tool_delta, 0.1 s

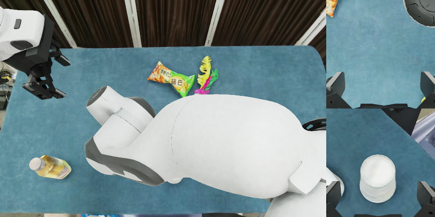R -9 735 96, 49 78 -38, -60 -2 -80, 85. L -261 486 273, 26 96 2, 3 1 -100, 85. Camera 864, -1 93 36, 100 2 0

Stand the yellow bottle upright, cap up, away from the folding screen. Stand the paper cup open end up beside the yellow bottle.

R496499510500514503499 L501498502499499499501
